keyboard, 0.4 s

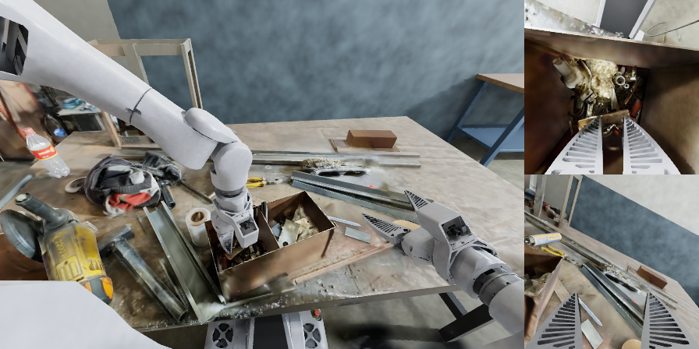R 316 397 364, -8 34 94, 87 -44 24, 109. L -73 548 345, -3 100 5, -87 0 -49, 34. Base. Camera 620, 0 63 78, 100 -1 0

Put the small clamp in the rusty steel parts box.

R> d65 f30 w59 i4 q18 l10 x17 L> a10 r92 w1 z2
